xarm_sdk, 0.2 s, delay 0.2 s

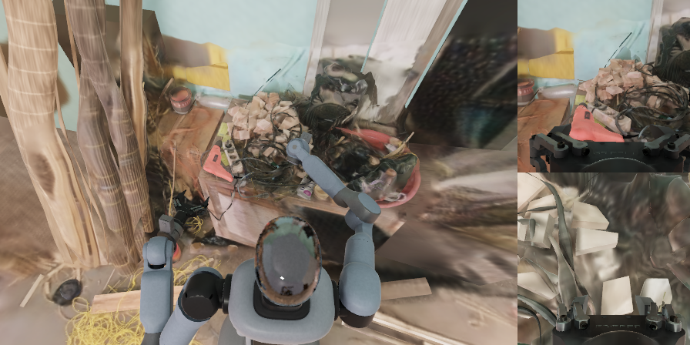R 730 -130 59, 46 -20 -86, -41 -91 -1, 64. L 423 335 209, 93 -25 -27, -25 -97 2, 103. Camera -163 47 1273, 55 3 -83, 6 -100 0
right.set_servo_cartesian([730.1, -130.2, 59.0, -179.6, -30.2, -24.6])
right.set_gripper_position(526)
left.set_servo_cartesian([422.6, 334.9, 208.5, 175.5, -74.2, -10.3])
left.set_gripper_position(850)

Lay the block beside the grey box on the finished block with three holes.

right.set_servo_cartesian([735.8, -142.0, 23.8, -179.9, -30.0, -24.4])
right.set_gripper_position(511)
